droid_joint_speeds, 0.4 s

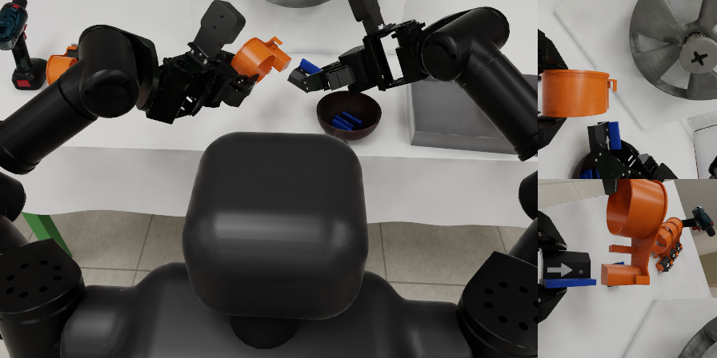R joints -81 -41 60 -87 -81 59 20, 577 -60 112, 34 79 -52, 84 -50 -21, 38. L joints -73 48 -49 -122 95 62 42, 537 73 160, 83 -40 -39, -54 -76 -36, 47. Camera -216 -22 685, 68 5 -74, 5 -100 -2

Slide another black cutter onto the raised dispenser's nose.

[0.15, -0.06, -0.16, -0.01, -0.29, -0.06, -0.30, 1.00, 0.04, 0.08, 0.00, -0.02, -0.33, -0.07, -0.53, 1.00]
